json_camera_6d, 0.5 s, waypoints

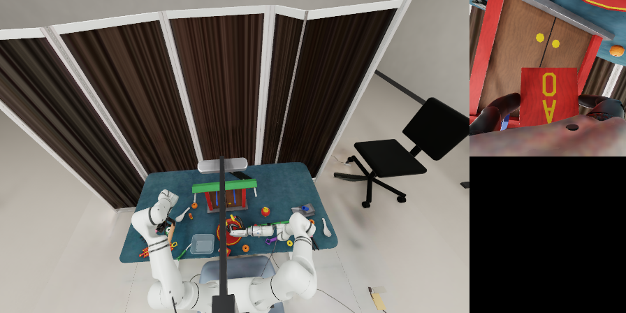R -15 399 1143, -34 -54 76, -85 52 -2, 65, tips 0 91 124, -9 145 139, -14 82 80, -29 82 69, -48 84 66. L -370 414 1095, 62 49 61, -78 40 47, 23, tips -5 98 109, 14 117 136, 14 82 76, 29 81 63, 47 85 58. Camera 1255, -4 -69 -73
{"right": {"position": [-0.015, 0.399, 1.143], "rotation": [0.389, 0.659, 0.644, -0.854, 0.520, -0.015], "gripper": 0.065, "thumb": [0.000, 0.091, 0.124], "index": [-0.009, 0.145, 0.139], "middle": [-0.014, 0.082, 0.080], "ring": [-0.029, 0.082, 0.069], "little": [-0.048, 0.084, 0.066]}, "left": {"position": [-0.370, 0.414, 1.095], "rotation": [0.017, 0.774, -0.633, -0.782, 0.405, 0.473], "gripper": 0.023, "thumb": [-0.005, 0.098, 0.109], "index": [0.014, 0.117, 0.136], "middle": [0.014, 0.082, 0.076], "ring": [0.029, 0.081, 0.063], "little": [0.047, 0.085, 0.058]}}

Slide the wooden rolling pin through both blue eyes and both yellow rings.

{"right": {"position": [-0.039, 0.371, 1.175], "rotation": [0.195, 0.880, 0.434, -0.967, 0.247, -0.064], "gripper": 0.021, "thumb": [0.000, 0.091, 0.124], "index": [-0.009, 0.144, 0.139], "middle": [-0.014, 0.082, 0.080], "ring": [-0.029, 0.082, 0.069], "little": [-0.048, 0.084, 0.066]}, "left": {"position": [-0.361, 0.403, 1.075], "rotation": [0.357, 0.782, -0.511, -0.658, 0.599, 0.457], "gripper": 0.000, "thumb": [-0.005, 0.098, 0.110], "index": [0.014, 0.117, 0.136], "middle": [0.014, 0.082, 0.076], "ring": [0.029, 0.081, 0.063], "little": [0.047, 0.085, 0.058]}}
